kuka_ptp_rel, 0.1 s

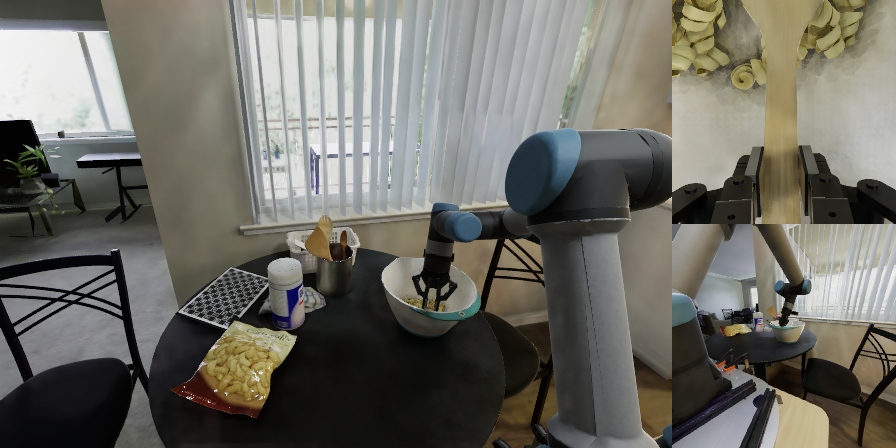R joints -193 -59 95 -107 -81 22, 573 44 125, -29 22 -93, -60 -80 0, 19. Camera -97 527 744, 88 -25 -41, -27 -96 0

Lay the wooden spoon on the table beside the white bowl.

PTP_REL {A1 0.92, A2 -3.31, A3 2.28, A4 -2.13, A5 -1.27, A6 1.29}
GRIP(7.9)
